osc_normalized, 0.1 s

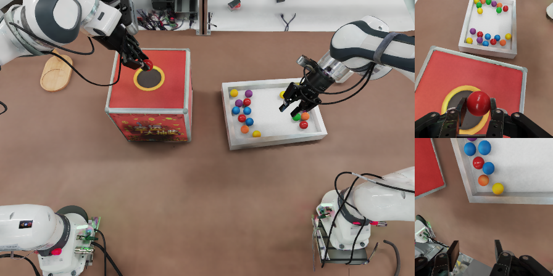R 322 -314 263, -33 54 -77, -17 -84 -51, 51. L 460 165 395, -1 -48 -88, -99 -14 9, 34. Camera -73 23 1027, 38 -5 -92, -9 -100 2

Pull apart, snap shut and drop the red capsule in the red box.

[0.036, -0.128, -0.107, -0.105, -0.099, 0.056, -0.19, 0.016, 0.009, -0.074, 0.029, -0.022, -0.026, 1.00]
